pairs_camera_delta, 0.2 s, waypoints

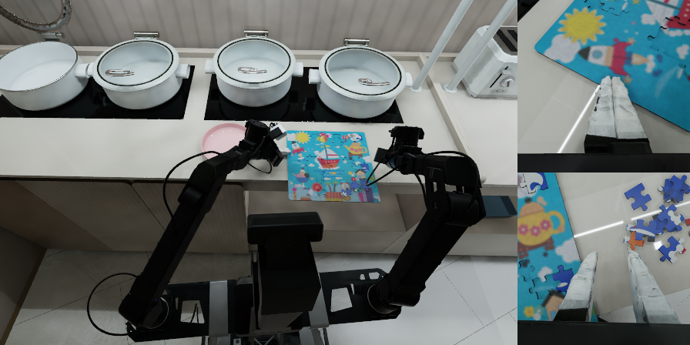R 440 -52 939, 21 -12 97, 94 28 -17, 32. L 105 -79 999, 76 -7 64, 46 75 -47, 0. Camera 809, 0 -55 -84

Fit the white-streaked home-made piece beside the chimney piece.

R: position x=+35 y=-7 z=+5 rotation rx=+0.6 ry=+2.2 rz=+2.9 grip=+1 | L: position x=+0 y=+0 z=+0 rotation rx=+0.1 ry=+0.0 rz=+0.0
